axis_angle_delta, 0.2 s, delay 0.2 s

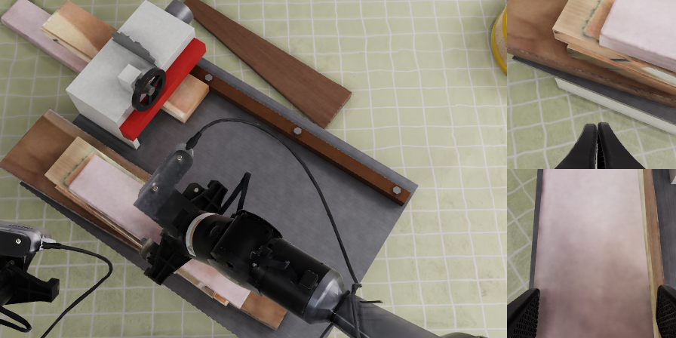R 294 132 184, 34 51 -79, 84 -55 1, 63. L 249 295 228, 64 -14 -76, -21 -98 1, 0. Camera 88 11 934, 36 0 -93, 0 -100 0

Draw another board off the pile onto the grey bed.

right position: -0.5 -6.6 1.1; rotation: 0.82 -0.55 0.17 1.9; gripper: 4.7
left position: 0.0 0.0 0.0
